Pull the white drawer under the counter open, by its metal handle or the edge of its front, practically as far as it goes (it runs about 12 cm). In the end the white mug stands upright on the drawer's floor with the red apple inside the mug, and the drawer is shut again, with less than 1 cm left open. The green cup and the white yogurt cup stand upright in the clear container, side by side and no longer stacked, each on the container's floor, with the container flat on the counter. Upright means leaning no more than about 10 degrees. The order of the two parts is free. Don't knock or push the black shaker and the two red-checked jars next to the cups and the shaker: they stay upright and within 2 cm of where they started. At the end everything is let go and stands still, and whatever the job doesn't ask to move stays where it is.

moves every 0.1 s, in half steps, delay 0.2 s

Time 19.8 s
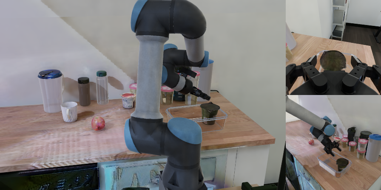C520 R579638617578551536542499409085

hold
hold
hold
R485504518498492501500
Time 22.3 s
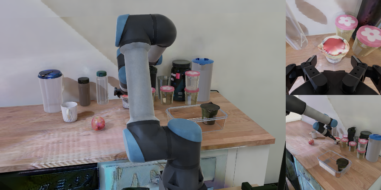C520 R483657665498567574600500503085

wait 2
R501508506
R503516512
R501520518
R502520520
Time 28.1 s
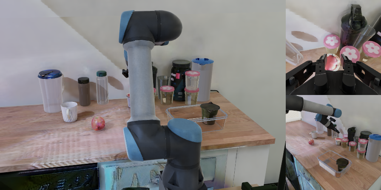C520 R494633671504567574600500495021

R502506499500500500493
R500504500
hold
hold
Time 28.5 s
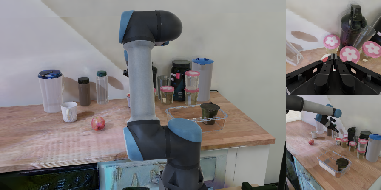C520 R494633671504567574600500495001

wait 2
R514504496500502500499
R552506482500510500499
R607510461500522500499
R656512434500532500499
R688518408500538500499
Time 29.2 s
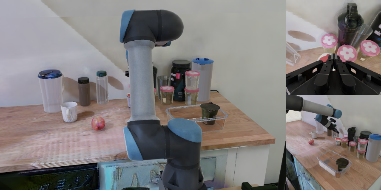C520 R502634669508567574599500490001

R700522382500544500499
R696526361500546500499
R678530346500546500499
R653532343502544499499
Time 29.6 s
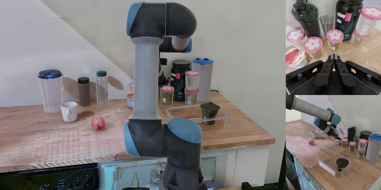C520 R532638653524567570595500468001

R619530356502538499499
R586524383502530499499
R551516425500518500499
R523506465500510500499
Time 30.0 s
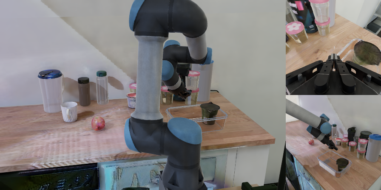C520 R559644623542567561582500443001

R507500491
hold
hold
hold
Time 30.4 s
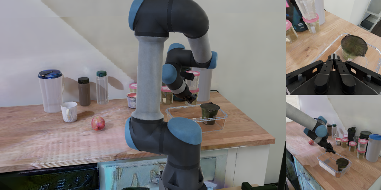C520 R562646619545567559580500440001

R500492500500500500540
R500486500500500500540
R498482501500500500540
R499482503502500499540
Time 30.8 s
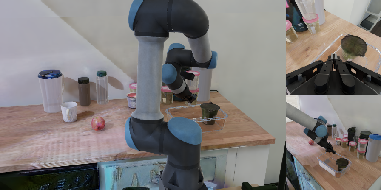C520 R562645619545567559580500440014

R499486503502500499540
R501492502502500499540
R500496500500500500535
R500498500500500500523
